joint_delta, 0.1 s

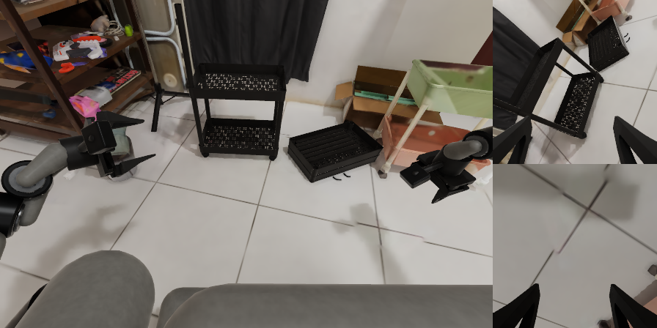R joints -10 83 -14 -112 -19 -6 -73, 451 -398 224, 1 -3 -100, 96 29 0, 59. L joints 37 54 51 -130 29 -20 -60, 444 272 398, 61 -75 -25, -66 -31 -69, 69. Torso joints 0. Base. Camera 65 62 719, 70 0 -72, 0 -100 0

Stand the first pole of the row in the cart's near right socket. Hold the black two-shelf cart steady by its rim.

R500500500500500500500501 L500500500500500500500501 B510500501
